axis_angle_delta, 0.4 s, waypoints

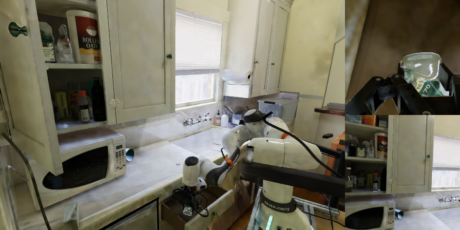R 403 25 -143, 9 -11 -99, 99 9 8, 52. Camera 1 806 632, 53 -81 -24, -84 -55 0

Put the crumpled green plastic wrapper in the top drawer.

position: 0.7 0.8 -0.8; rotation: 0.90 -0.23 0.37 1.4; gripper: 7.7
